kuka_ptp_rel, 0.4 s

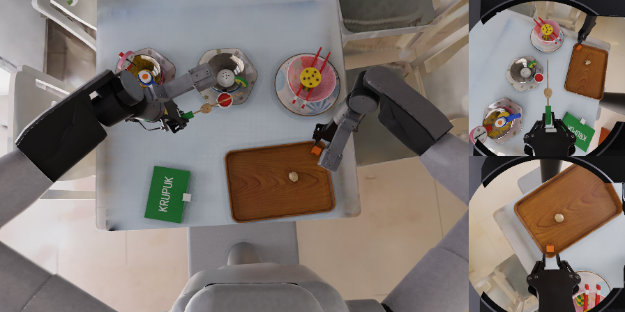R joints 74 53 -93 -86 1 -29 79, 369 -234 70, -22 14 -96, 49 87 1, 27. L joints -107 50 116 -102 -64 51 -36, 435 142 191, 11 -29 -95, -94 -34 0, 15. Camera 201 25 1012, 15 -1 -99, -6 -100 0

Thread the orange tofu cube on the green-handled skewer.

R: PTP_REL {A1 -0.58, A2 -0.46, A3 -0.58, A4 0.28, A5 -0.96, A6 0.21, A7 -1.42}
L: GRIP(0.0)
